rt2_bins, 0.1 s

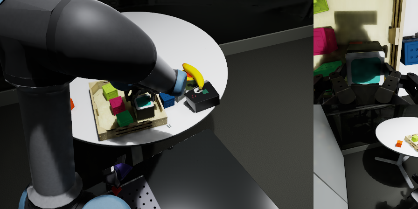R 436 -282 76, 0 0 -100, -17 -98 0, 69. Camera -202 -20 854, 58 -29 -76, -46 -89 -1

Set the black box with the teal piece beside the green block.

0 128 128 128 128 128 128 1
